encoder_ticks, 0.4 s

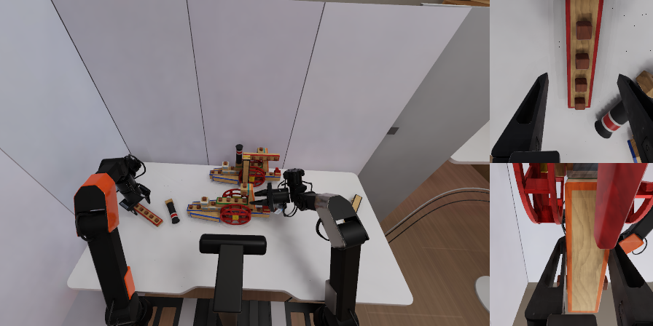R joints 17 116 -68 -13 68 144, 360 -55 130, 0 97 -24, -100 0 1, 31. L joints 12 117 -98 67 -2 -47, 340 397 63, 2 -2 -100, 86 -50 3, 58. Camera -100 -13 808, 70 -1 -72, 3 -100 4
2240,3373,1275,1898,2824,3682,31,2181,3378,933,2807,2027,1508,58

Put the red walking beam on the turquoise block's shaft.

2240,3373,1275,1898,2824,3682,0,2176,3385,934,2808,2032,1493,60
